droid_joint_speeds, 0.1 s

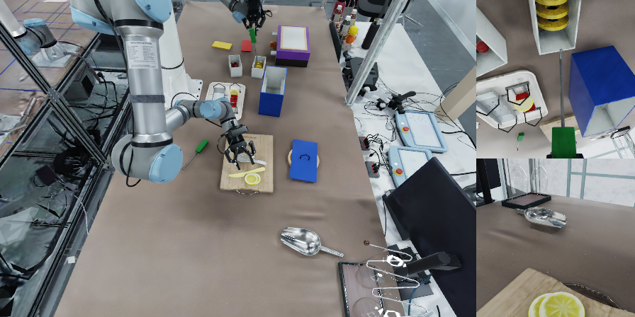R joints 21 -82 106 -116 63 140, 419 -523 65, 42 -75 -51, -87 -49 1, 68. L joints -49 -101 -96 -176 -135 -173, 416 236 263, 3 -81 -59, 96 -14 24, 26. Camera 419 -1121 994, -3 57 -82, 100 7 1

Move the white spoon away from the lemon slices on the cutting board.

[0.10, -0.22, 0.24, 0.50, 0.16, -0.69, 0.23, 0.00, 0.00, 0.00, 0.00, 0.00, 0.00, 1.00]
